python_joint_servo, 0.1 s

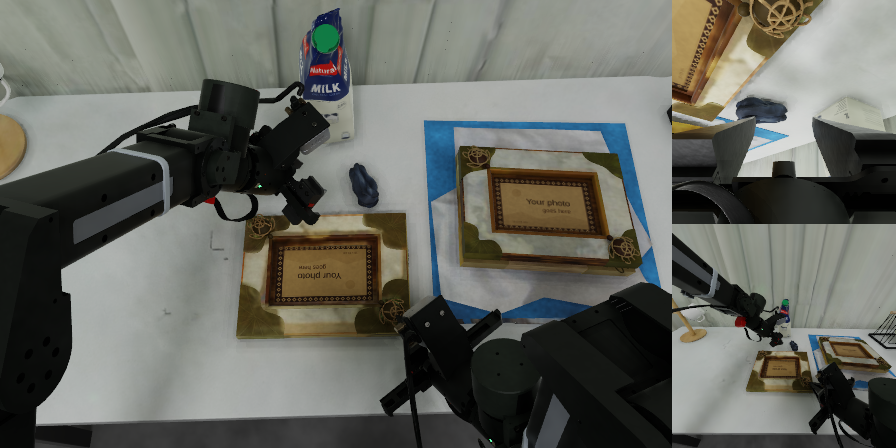R joints 23 132 24 79 -12 -7, 337 -71 45, 69 54 -48, -62 79 0, 0. L joints -14 141 98 -15 21 32, 529 57 67, 38 -50 -78, 78 62 -2, 55. Camera 152 -5 702, 44 3 -90, 3 -100 -2
right.servo_j([0.409, 2.301, 0.419, 1.376, -0.212, -0.123])
right.gripper.move(0.000)
left.servo_j([-0.246, 2.453, 1.703, -0.260, 0.360, 0.559])
left.gripper.move(0.055)

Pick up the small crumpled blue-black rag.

right.servo_j([0.410, 2.297, 0.408, 1.382, -0.215, -0.130])
left.servo_j([-0.246, 2.457, 1.706, -0.262, 0.353, 0.560])
left.gripper.move(0.053)
